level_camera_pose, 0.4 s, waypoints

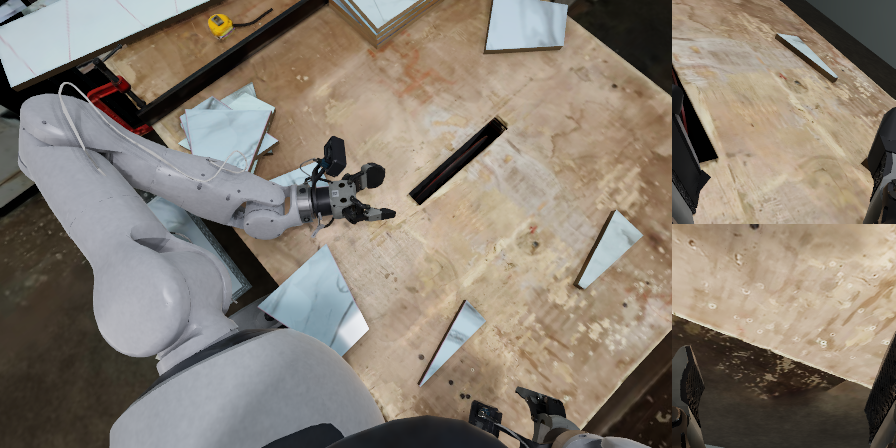R 327 604 -206, 9 100 -4, 30 1 95, 95. L 104 577 202, 99 -9 12, 7 -40 -91, 92. Camera 755, 0 97 24, 100 0 0
R582651199509600496530501595095 L526644301599491512507460409092

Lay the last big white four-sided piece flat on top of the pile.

R582651199509599497530500595095 L486638294588462528524486404093
